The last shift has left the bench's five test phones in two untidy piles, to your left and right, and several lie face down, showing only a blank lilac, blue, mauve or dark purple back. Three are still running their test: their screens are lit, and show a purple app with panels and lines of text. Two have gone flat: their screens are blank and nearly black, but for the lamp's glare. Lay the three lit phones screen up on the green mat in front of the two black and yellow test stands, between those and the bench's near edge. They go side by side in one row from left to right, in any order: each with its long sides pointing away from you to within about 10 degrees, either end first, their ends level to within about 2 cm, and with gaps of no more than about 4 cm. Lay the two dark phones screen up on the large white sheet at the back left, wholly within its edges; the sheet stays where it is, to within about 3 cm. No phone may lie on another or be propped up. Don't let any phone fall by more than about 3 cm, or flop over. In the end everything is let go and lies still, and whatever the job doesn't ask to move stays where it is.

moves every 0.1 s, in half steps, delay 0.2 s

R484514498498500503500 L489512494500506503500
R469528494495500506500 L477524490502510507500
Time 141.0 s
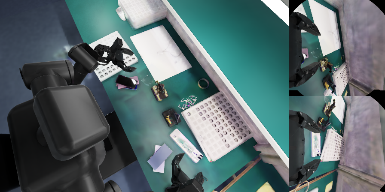C572 R566680221562557554566498425108e453669171 L494682366581557513517498402108e386671308

R442552491493500510500 L456550485502518514500
R421570489489498512500 L444564478501524518500
R401588489487498518493e409438462 L429578475500528523492e417442518
R394594485486498519493e415426457 L424582471502532524493e418434523
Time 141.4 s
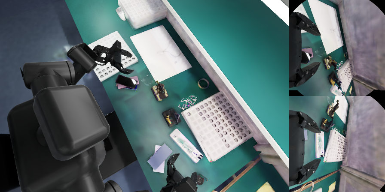C572 R559686220560561551566498425108e445665170 L489688363579562505507500400108e379667309

R389598482484498521491 L419588472504532525491
R388598483484498521494 L420588470504532525494
R392592487487498520495 L426582472502530524494
R401584489488500519500e470434460 L433574473502528521500
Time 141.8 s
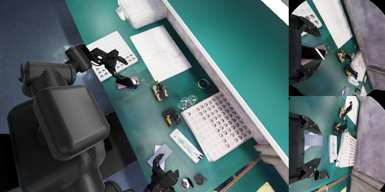C572 R540704217552573545567498426100e429652163 L475704357568573490484502401100e365655313

R424564491492500514500e490446457 L448556479501520516500
R442548491492496511500 L462540484499514512500
R469524494495498506500 L482520491500508507500
R487508500 L492508497
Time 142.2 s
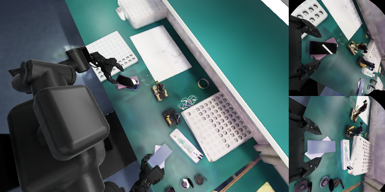C572 R523718215544581539567499426097e422642158 L463716352555581481467500406096e359648316

hold
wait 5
R508504503 L507504500
R516508509 L513506500
R532512521 L523512500
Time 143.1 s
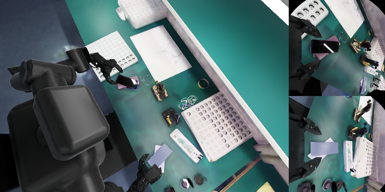C572 R521720215542582538568500426097e423641157 L462718351553582479465499407096e359647318

R540514530e556542489 L530518500
R546514535e563544489 L534520498
R546516532 L534518498
R543516532 L528518499
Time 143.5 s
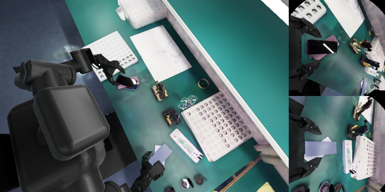C572 R527724219542582538567499426097e431648157 L467722351553582479464499407096e362650321

R540516530 L522518501
R527518520 L512518501
R518520513 L504518501
R508516506e517502490 L502514501
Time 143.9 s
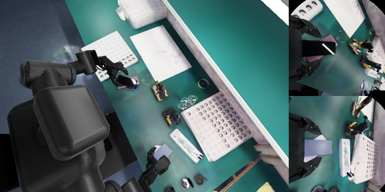C572 R533727224542582538568499426097e439655158 L471725350553582479464499407096e365652323

R505512504e514496488 L500510503
R503506500500498500481 L503504502501500498479
R500502500500500500481 L502502501501500498479
R502498501501500498475 L502500501500500500474
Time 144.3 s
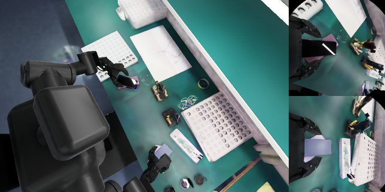C572 R535730225542582538568499426095e442656158 L471727350553582479464499407094e366653323

R502498501500500500484 L499500502500498500484
R500498500500500500483 L500498503500498500482
R499496502500500500486 L500498503500498500485
R499486502500500500486 L500486503500500500486
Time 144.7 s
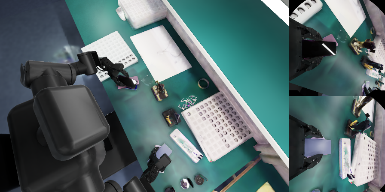C572 R535730225543582538568499427074e442656157 L471727350553582479464499407072e365653323

R502476501500500500486e507494490 L500476503500500500486
R506470502e508494489 L502472501
R508472496 L503474500
R506482499 L503484500
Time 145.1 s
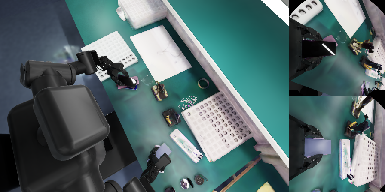C572 R534728225542583538568500427074e442656157 L471725351553582479465499406072e365653323

R506490499 L502492501
R504496501
R504496501
R504496501
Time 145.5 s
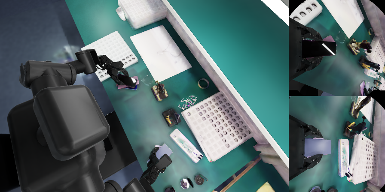C572 R534725225542582538568499427074e443655156 L471722351553582479465499406072e365652323

R504494501
R504496501
R503496500
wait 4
R498488509509502504490 L517492508500494500490
R495478516516502509490 L531484516500488500490
R492462527524506515490 L562476531501478498490
R493448540530508520490 L582476544501470498490
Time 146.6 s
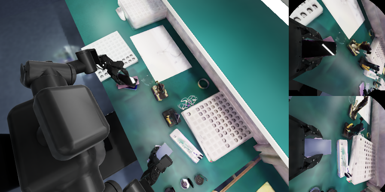C572 R534723226540582542568504427074e443656157 L472721352553583481467499405072e367654324

R493442552538508523490 L606480552501468496490
R495442561541510526490e517538548 L617488557501464496490
R493448567541510526490e518538553 L620494560501462498490
R493458567541510526490 L623494557501464498490
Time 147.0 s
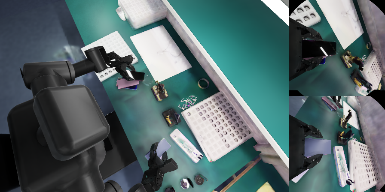C572 R530714236528575559562533429074e443662165 L488719361556583493489499401072e382663328

R485460576542510527490 L624496558500464497490
R486460579544510528490 L623496559500462497490
R485460581544510528490e505514534 L620498560500464497490
R483464577543510530490 L620498557500464497490
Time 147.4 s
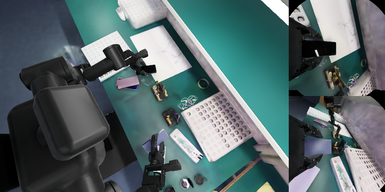C572 R526704251519559578548564440074e444669177 L511719374555583509517500402072e410672330

R478470573542508531490 L604514551501470498490
R474468578542508531490e488494496 L593526539498476499490
R470466580542506531490e486492492 L560540530498484499490
R466470579542504531490 L541544518498492499490
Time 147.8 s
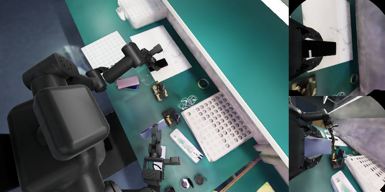C572 R524695267516535592529587461074e444670182 L533722386552582523540500408072e437672326

R469472574538504529490 L516544509e507494510
R472470571537506528490e487496500 L507534500e494498515
R477478555529504522490e493494492 L499518504
R474488541521500516490 L498512499
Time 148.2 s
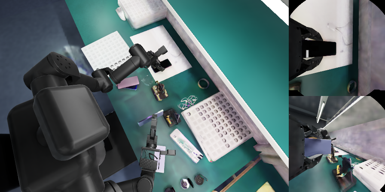C572 R520688282517511598509599487074e442670183 L540730389552582525545499411072e445669325

R486492522510500507490 L501504498500500500507
R492496511e501498496 Le494500508
R495498504e504498491 Le494500508
R492498504
